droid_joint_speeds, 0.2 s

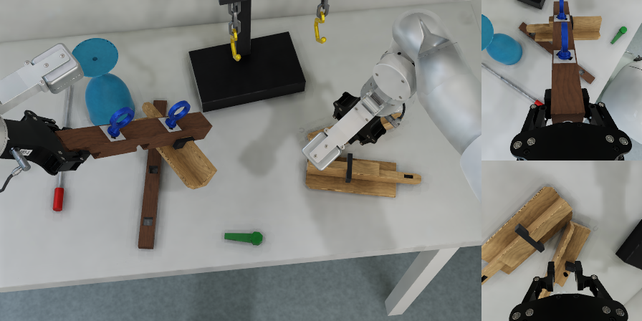R joints 97 10 -126 -33 25 -26 59, 622 -151 85, 18 17 -97, 70 67 24, 25. L joints -120 59 114 -84 -61 45 -55, 523 255 259, 34 -46 -82, -82 -57 -2, 34. Camera 93 53 1040, 45 -2 -89, -5 -100 0

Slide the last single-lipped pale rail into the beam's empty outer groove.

[0.01, 0.01, 0.01, -0.01, 0.01, -0.01, -0.01, 0.63, -0.01, 0.00, 0.02, 0.00, 0.00, -0.01, 0.00, 1.00]
